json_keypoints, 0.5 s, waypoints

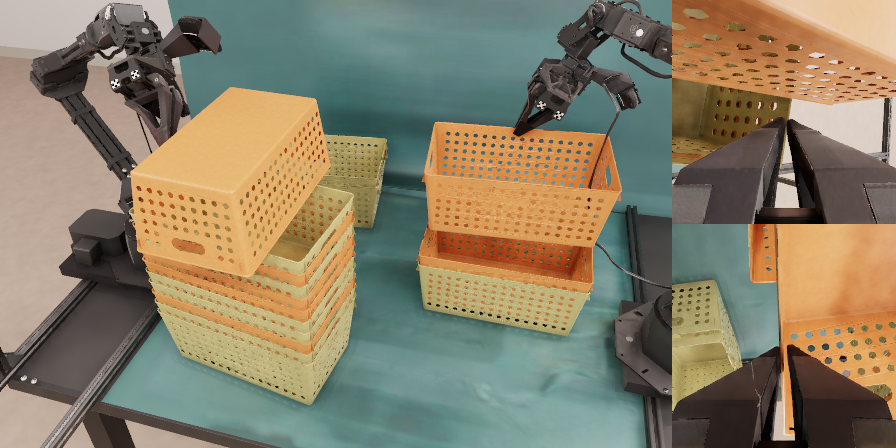R 164 -166 309, -13 43 -89, -99 -7 11, 2. L -139 306 386, -58 -53 -62, -71 -4 71, 0. Camera -789 -166 807, 75 26 -60, 30 -95 -4
{"right": {"points": [180.0, -218.1, 416.5, 174.8, -165.7, 308.2, 153.3, -167.2, 310.6]}, "left": {"points": [-69.3, 368.9, 460.1, -146.5, 305.1, 393.3, -132.3, 306.0, 379.2]}}

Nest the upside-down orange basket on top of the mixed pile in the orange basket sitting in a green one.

{"right": {"points": [179.8, -227.4, 326.8, 177.0, -175.6, 218.1, 157.2, -175.3, 220.6]}, "left": {"points": [-69.2, 369.2, 460.2, -146.5, 305.4, 393.5, -132.4, 306.2, 379.3]}}
